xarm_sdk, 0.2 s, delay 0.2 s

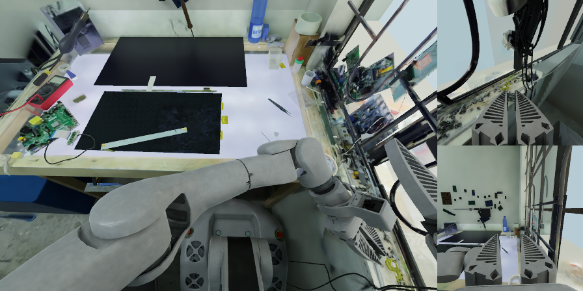R 374 -227 312, 99 9 -7, 9 -100 0, 59. L 223 -317 38, -57 -66 -50, -76 65 0, 20. Camera 233 75 551, 49 2 -87, 4 -100 -1
right.set_servo_cartesian([374.1, -227.2, 312.4, 178.1, -86.2, 7.0])
right.set_gripper_position(417)
left.set_servo_cartesian([223.2, -317.5, 37.9, 179.7, -60.3, -130.3])
left.set_gripper_position(139)

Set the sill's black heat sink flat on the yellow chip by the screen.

right.set_servo_cartesian([374.1, -227.0, 312.4, 177.8, -86.2, 7.4])
right.set_gripper_position(427)
left.set_servo_cartesian([256.7, -280.6, 55.0, 179.9, -60.3, -128.2])
left.set_gripper_position(70)
